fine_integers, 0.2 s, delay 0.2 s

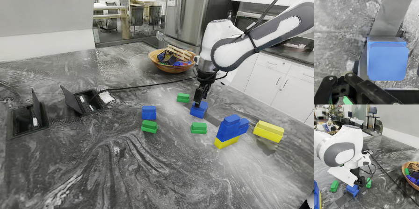R 548 -85 61, 0 0 -100, -2 100 0, 88. Camera 375 574 499, 43 -70 -57, -84 -55 4
54845,-8512,6089,-334,31365,18,8832

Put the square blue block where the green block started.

54841,-8523,3701,-336,31388,6,8778
